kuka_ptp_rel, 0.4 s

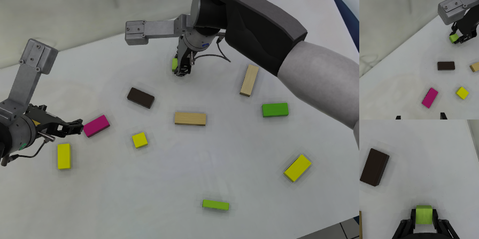R joints 62 19 -72 -50 7 45 58, 546 -98 18, 9 21 -97, 92 -39 0, 28. L joints -57 58 65 -104 -70 63 -4, 470 176 147, 33 -32 -89, -69 -72 0, 70. Camera 164 38 980, 25 -9 -96, -34 -94 0

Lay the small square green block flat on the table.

R: PTP_REL {A1 0.84, A2 6.87, A3 -0.08, A4 -13.56, A5 -0.08, A6 5.81, A7 2.50}
R: GRIP(16.7)
